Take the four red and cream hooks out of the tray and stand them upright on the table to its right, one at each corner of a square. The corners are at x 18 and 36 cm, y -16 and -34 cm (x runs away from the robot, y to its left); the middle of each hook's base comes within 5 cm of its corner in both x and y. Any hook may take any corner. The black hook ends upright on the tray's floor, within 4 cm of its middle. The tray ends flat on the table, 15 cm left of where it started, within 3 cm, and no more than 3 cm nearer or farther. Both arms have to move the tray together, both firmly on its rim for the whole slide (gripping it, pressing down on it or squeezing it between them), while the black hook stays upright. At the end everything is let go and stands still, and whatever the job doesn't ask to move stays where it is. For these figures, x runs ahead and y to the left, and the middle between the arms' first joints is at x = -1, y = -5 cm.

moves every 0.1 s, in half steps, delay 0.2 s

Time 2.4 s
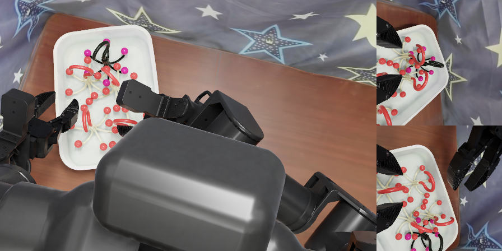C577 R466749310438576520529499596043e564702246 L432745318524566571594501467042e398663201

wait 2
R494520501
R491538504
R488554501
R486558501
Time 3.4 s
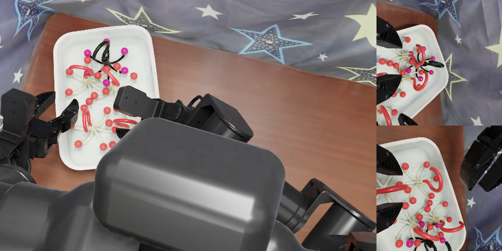C577 R463762311439576520528498596043e561703245 L432745318524566571594501467042e398663201

R505502505502500498468
R502502502500498498488
R502502500500500500493
R502502500500500500493
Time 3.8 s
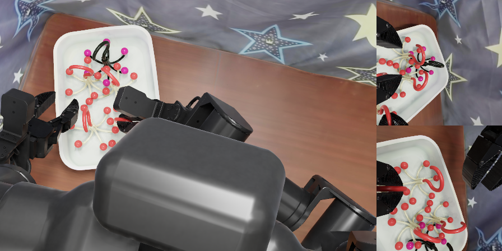C577 R463763311438576519529499596008e562702246 L432745318524566571594501467042e398663201

R502500498500500500493
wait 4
R500482500
R500464500
R497446503
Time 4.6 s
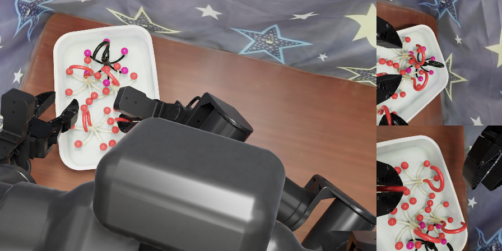C577 R463763311439577519529500596008e562702246 L432745318524566571594501467042e398663201

R497440505
R495436505
R495432505
R493432504e501490533
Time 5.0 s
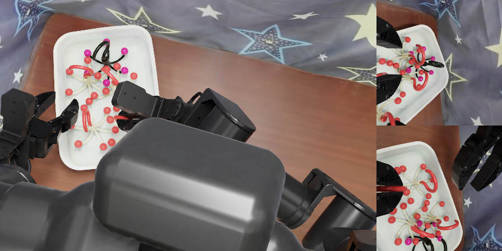C577 R464753311439577519529500596008e563701249 L432745318524566571594501467042e398663201

R491436504e501488533
R495460507
R493482506
R496496501
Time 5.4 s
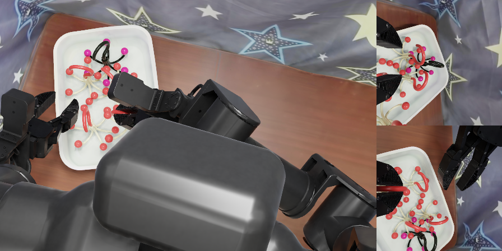C577 R464742311439576519529499596008e563700253 L432745318524566571594501467042e398663201

R496496501
R496496501
R496496501
R496496501
R496496501
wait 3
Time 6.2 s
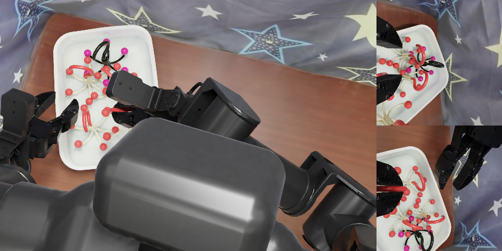C577 R463741311438576519529499596008e563700253 L432745318524566571594501467042e398663201

hold
R523500491500506500493
R547500483500512500493
R586506471498522500493
R609504463498528500493
R623504454498532498493
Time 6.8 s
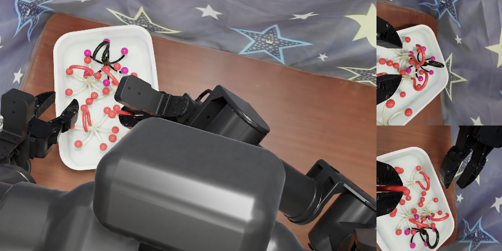C577 R472741309440576525536498593008e568701244 L432745318524566571594501467042e398663201

R627502453500532500493
R628504449498532500493
R630506450498534498493
R630504450498534500493
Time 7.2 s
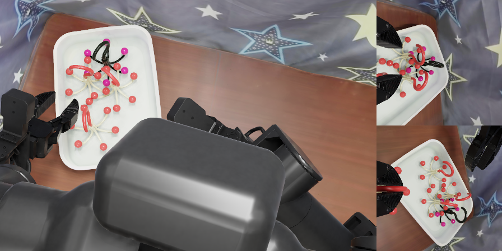C577 R497741300447576538556498583008e579698219 L432745318524566571594501467042e398663201

R632506448498532500493
R636508447495532497493
R636508447495534497493
R636506447498534498493
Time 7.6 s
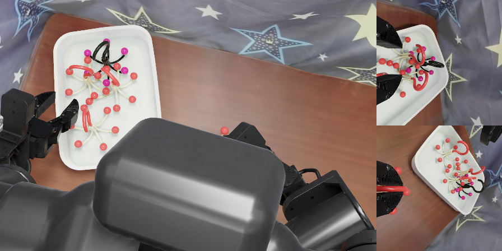C577 R522741291456575549574499568008e584685190 L432745318524566571594501467042e398663201

R637510445497534497493
R639510442495534497493
R637510443495534497493
R639518444497536497493
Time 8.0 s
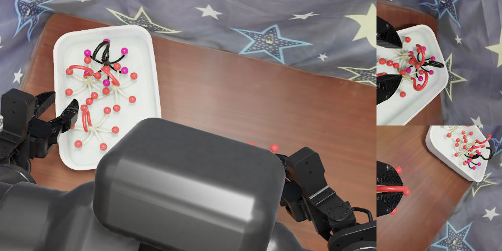C577 R547740283468575558587500549008e577668168 L432745318524566571594501467042e398663201

R637526445497538497493
R613554454495530497493
R584574465495520497493e498508502
R549582481498508498493e521518514
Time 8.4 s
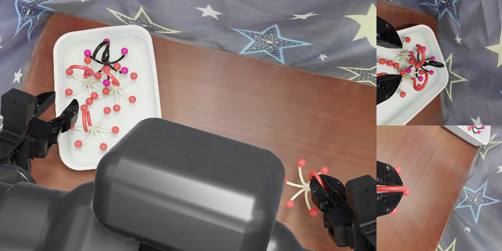C577 R573745273483576563596499527008e567660160 L432745318524566571594501467042e398663201

R526584488
R507566494
R502548498
R500524500500500500535
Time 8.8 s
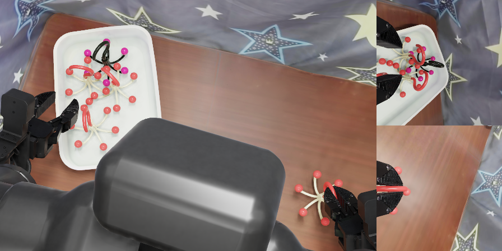C577 R579761270486576563597499523008e568663162 L432745318524566571594501467042e398663201

R502510500500500500535
R502504500500500500528e513496501
R502504498500500500511e513496501
R501502496
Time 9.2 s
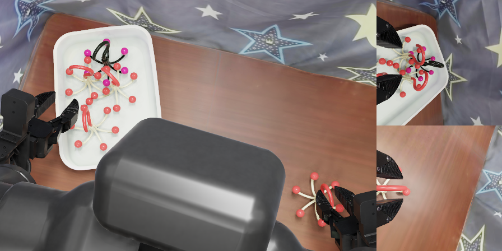C577 R579764271486576564597499523039e568665163 L432745318524566571594501467042e398663201

R501504494
hold
hold
hold
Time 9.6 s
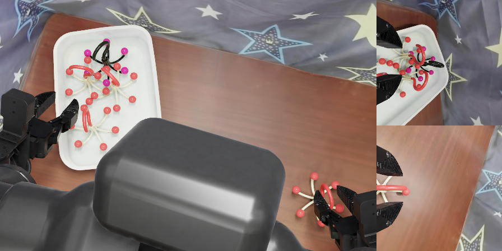C577 R579764271486576564597499523041e569665163 L432745318524566571594501467042e398663201

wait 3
R502476498
R501452496
R486424503500498500500
R471408507502496500500
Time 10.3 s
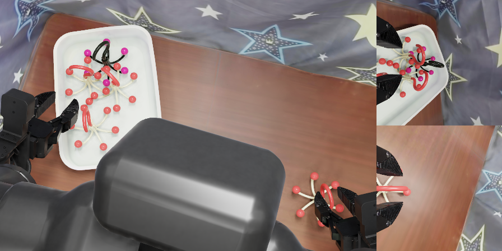C577 R579760270486576563597499523041e569662162 L432745318524566571594501467042e398663201

R432436534504486501500
R403476552505480503500
R384490567508478507500
R382494569510478506500
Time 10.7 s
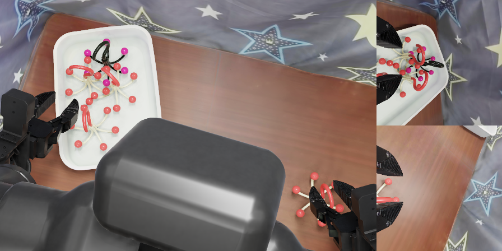C577 R567749275480575563595499531041e571660161 L432745318524566571594501467042e398663201

R380496570510478506500
R380496570508478507500
R383494571508478507500
R385494571508478507500
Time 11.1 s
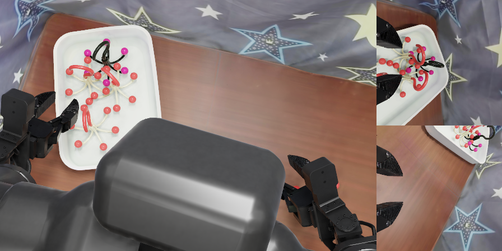C577 R544749288468572562589501545041e576673171 L432745318524566571594501467042e398663201

R384496569508478507500
R385496571509480504500
R382496569509480504500
R380494570508478507500
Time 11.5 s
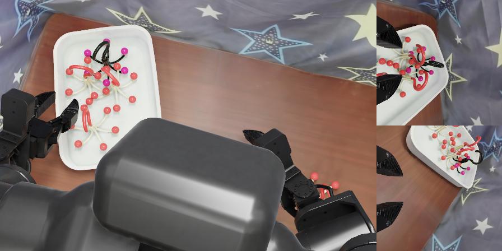C577 R521749301457568560582502558041e576688188 L432745318524566571594501467042e398663201

R384494569508478507500
R387494570507480505500
R384496569507478505500
R384496569507478505500
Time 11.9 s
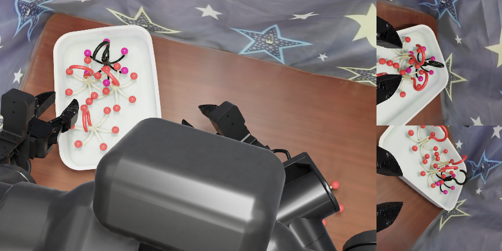C577 R498749314446563555572502569041e570699207 L432745318524566571594501467042e398663201

R386496568509480504500
R386494568509480504500
R391498563507480505500e468502612
R397496564507480505500e472492613
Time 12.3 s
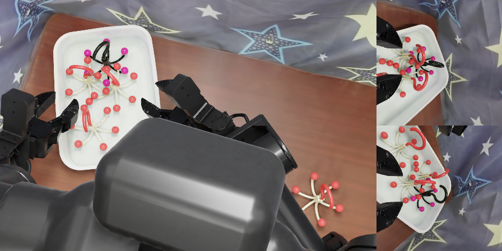C577 R474750327436559549561501579041e561704227 L432745318524566571594501467042e398663201

R426498553506484501500
R441494538504488501500
R469498519
R488496509e502496520
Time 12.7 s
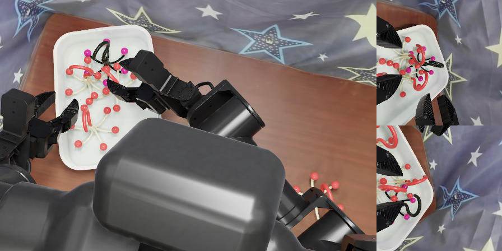C577 R458750337429556543552499586041e556704243 L432745318524566571594501467042e398663201

R497498503e508496510
hold
hold
hold
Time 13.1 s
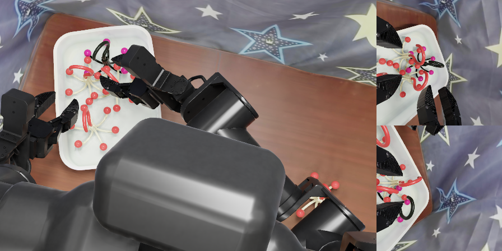C577 R456750338429555543551499586041e555703246 L432745318524566571594501467042e398663201

hold
R495516503
R491536504
R487550505
R485554507e496492528
R487546507e501490533
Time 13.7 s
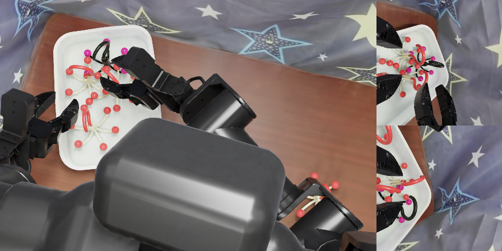C577 R455756339428555543551499586041e554702248 L432745318524566571594501467042e398663201

R493538508
R495520503500500498460
R494506501500500500460
R496498501500500500470e511494514
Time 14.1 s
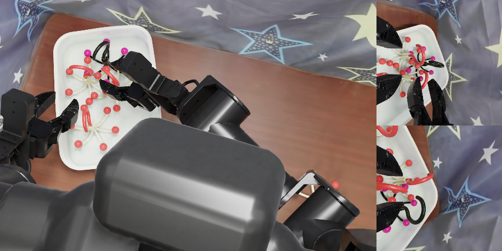C577 R453763340429556543551499586031e553701252 L432745318524566571594501467042e398663201

R500500500500500500489e513494513
R502500502502500500493
R500500500500500500493
R500500498500500500493
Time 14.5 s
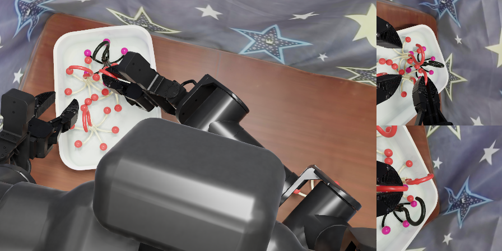C577 R453763340429555543551499586008e554701253 L432745318524566571594501467042e398663201

R500498500
hold
hold
hold
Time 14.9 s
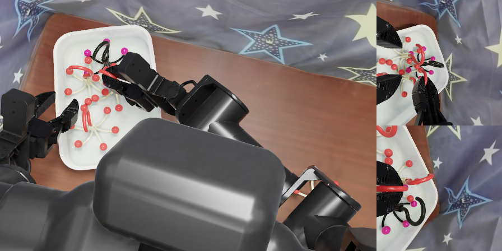C577 R452763340429555543551499586008e554701253 L432745318524566571594501467042e398663201

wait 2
R500480500
R498460500
R498444502
R501438504e524492517
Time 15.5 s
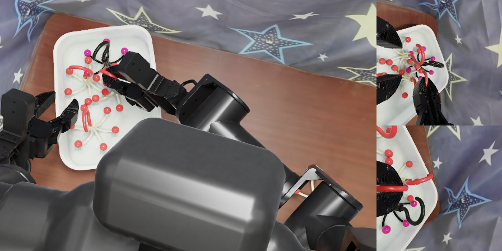C577 R452760339429556543551499586008e556701254 L432745318524566571594501467042e398663201

R527444500e546492512
R550450495
R575458489
R586456489
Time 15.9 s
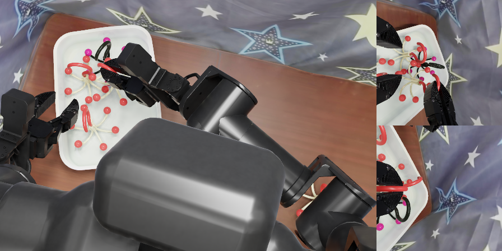C577 R457749338429556543551499586008e563699254 L432745318524566571594501467042e398663201

R575466489
R559472491
R529484493
R510496500
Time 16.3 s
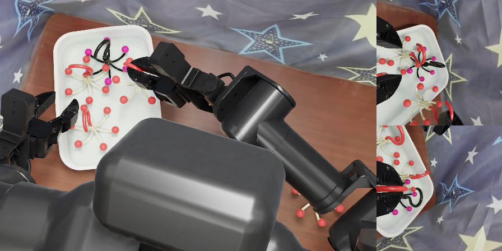C577 R472741336429555543551499586008e574698250 L432745318524566571594501467042e398663201

hold
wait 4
R524500497500510500493
R547500491500518500493
R582504484498530500493
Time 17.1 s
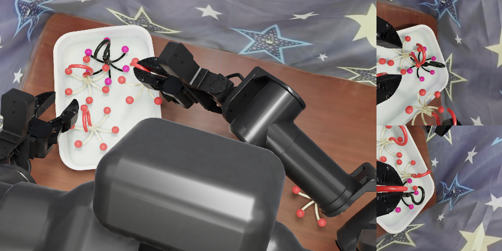C577 R475740336430555545553498585008e578698246 L432745318524566571594501467042e398663201

R606502480498540500493
R621504475498546500493
R625504472498548500493
R629506471498548500493
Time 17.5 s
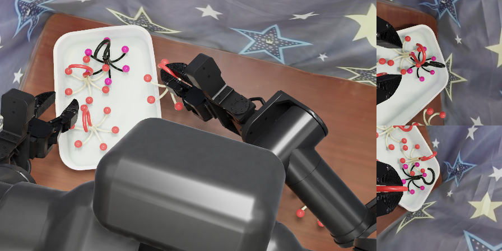C577 R495740333445555563574499567008e583698230 L432745318524566571594501467042e398663201

R629504471500546500493
R629504471500548500493e486480392 Le491496506
R629504471498548500493e473480399 Le491496506
R626504470498548500493
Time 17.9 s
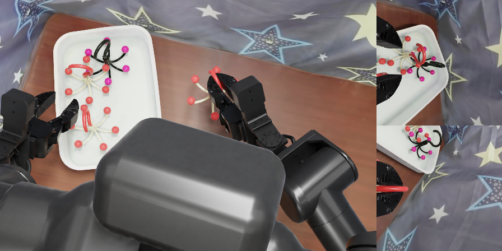C577 R522740328470555578593498538008e584695209 L432744319524566571594501467042e398663201

R629504473498548500493
R627504472498548500493
R631502473500550500493
R629502473500550500493
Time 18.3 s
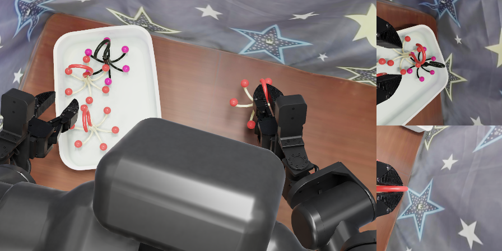C577 R548741323498555583600499503008e578691193 L432745318524566571594501467042e397663201

R629502473500548500493
R625510474500552500493
R625524474500556500493e438514497
R594554479498538500493
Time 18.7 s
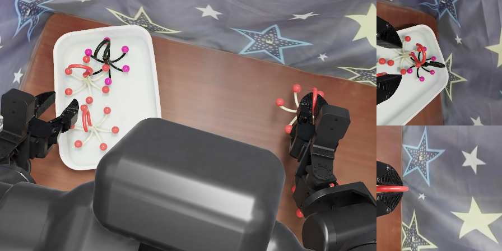C577 R575741318528555579594499467008e569690186 L432745318524566571594501467042e397663201

R571572486498522500493
R541578493500510500493 L517508484500490500500
R521576495e522506518 L531514466500480500500
R505562497e532504515 L547518453500478498500
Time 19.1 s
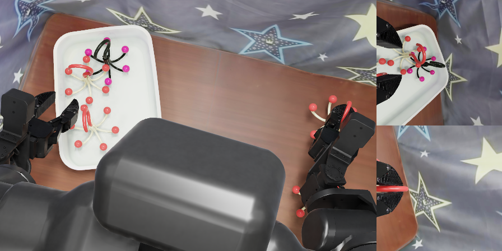C577 R590753315543555572586499449008e563692187 L432745318521566572595502470042e399663200

R500546500 L545516455500480498500e526494478
R497524503500500498535 L531510473499488496500e497492497
R498510502500500500535 L514504489
R499502504500500500528e519498504
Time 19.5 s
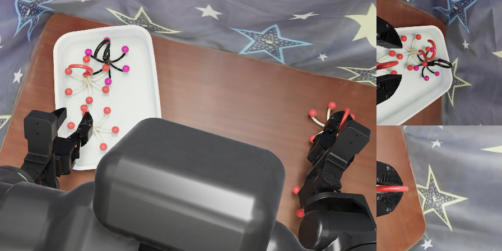C577 R591763314543555571586499449013e566693189 L440748310512566574599501483042e404662196

R500502502500500500511e519498504
hold
hold
hold
